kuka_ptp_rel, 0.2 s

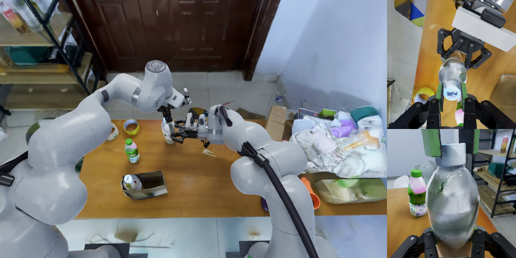R joints 20 43 0 -104 110 112 -149, 597 89 125, 14 98 -14, 99 -14 0, 49. L joints 3 22 -31 -98 13 118 41, 597 77 242, 2 -2 -100, -95 -30 -2, 31. Camera 64 -24 1108, 48 -2 -88, -2 -100 2

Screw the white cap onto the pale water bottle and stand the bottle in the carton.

R: PTP_REL {A1 -0.02, A2 0.00, A3 0.05, A4 0.01, A5 0.00, A6 0.04, A7 0.05}
R: GRIP(29.9)
L: PTP_REL {A1 0.06, A2 0.02, A3 -0.08, A4 0.00, A5 0.03, A6 0.01, A7 -0.06}
L: GRIP(19.6)
